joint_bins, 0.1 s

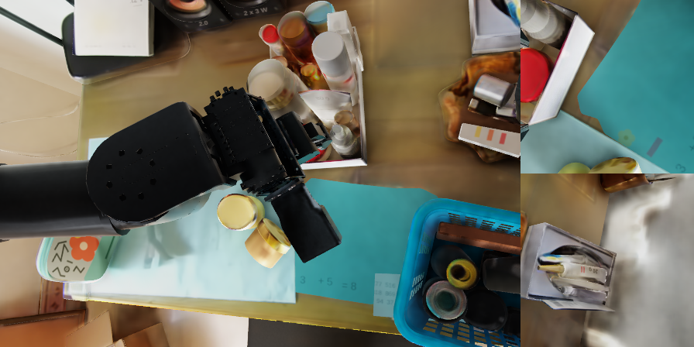R joints 10 -10 -15 -115 7 46 36, 468 -331 163, 80 23 -56, 28 -96 0, 107. L joints -57 17 -96 -92 -37 21 -79, 381 -16 101, 10 6 -99, -49 87 1, 66. Camera 290 -186 691, 10 35 -93, 4 -94 -35

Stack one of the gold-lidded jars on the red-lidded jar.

128 128 128 128 128 128 128 255 130 135 122 115 118 138 124 158
